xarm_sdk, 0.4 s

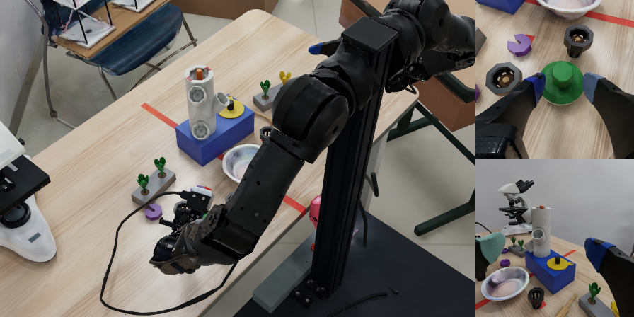R 230 -197 229, 69 69 24, 71 -71 1, 90. L 197 184 54, 29 -81 -50, -94 -34 1, 42. Camera -372 735 1126, 45 -50 -74, -74 -67 0
right.set_servo_cartesian([230.0, -197.0, 228.8, 1.2, -76.3, -136.3])
right.set_gripper_position(762)
left.set_servo_cartesian([196.5, 184.3, 54.2, 178.8, -59.8, -69.0])
left.set_gripper_position(356)

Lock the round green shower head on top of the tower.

right.set_servo_cartesian([229.9, -196.9, 228.7, 1.2, -76.4, -136.2])
right.set_gripper_position(765)
left.set_servo_cartesian([200.0, 177.0, 44.7, 179.4, -59.6, -69.6])
left.set_gripper_position(347)
